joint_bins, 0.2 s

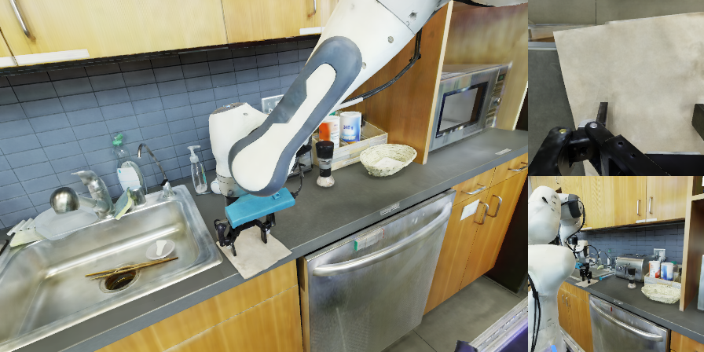R joints 44 34 -2 -105 -1 140 44, 483 442 8, 2 1 -100, 2 100 1, 78. Camera -3 598 439, 82 -37 -43, -46 -88 -11

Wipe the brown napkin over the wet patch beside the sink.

127 128 129 128 129 128 126 229
